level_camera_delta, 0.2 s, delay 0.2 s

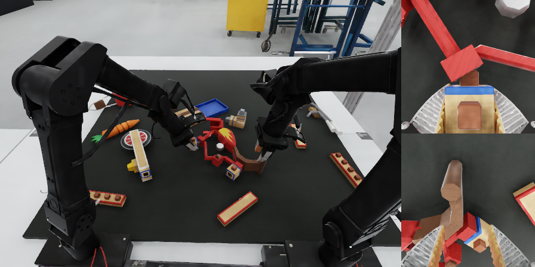R 167 453 436, -20 98 3, -3 3 -100, 36. L -34 513 538, 49 86 15, 27 2 -96, 31. Camera 566, -1 66 76, 100 1 0

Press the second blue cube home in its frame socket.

R500498501506499500499 L499523495497502501469
